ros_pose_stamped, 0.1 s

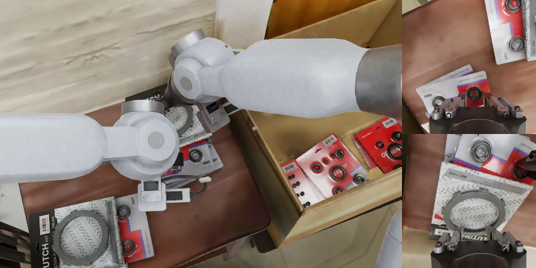R 517 23 65, 24 32 -92, -56 81 14, 42. L 385 26 67, 21 -1 -98, 5 100 0, 28. Camera 119 -29 875, 38 -4 -93, -9 -100 0
right_pose: {position: {x: 0.5173, y: 0.0225, z: 0.0649}, orientation: {x: -0.279, y: 0.938, z: 0.122, w: 0.165}}
right_gripper: {position: 0.0422}
left_pose: {position: {x: 0.3853, y: 0.0263, z: 0.0672}, orientation: {x: 0.026, y: 0.994, z: 0.000, w: 0.106}}
left_gripper: {position: 0.0284}

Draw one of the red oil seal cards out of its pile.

right_pose: {position: {x: 0.5162, y: 0.0212, z: 0.0627}, orientation: {x: -0.279, y: 0.939, z: 0.120, w: 0.162}}
right_gripper: {position: 0.0419}
left_pose: {position: {x: 0.3822, y: 0.0246, z: 0.0672}, orientation: {x: 0.022, y: 0.994, z: 0.000, w: 0.106}}
left_gripper: {position: 0.0000}
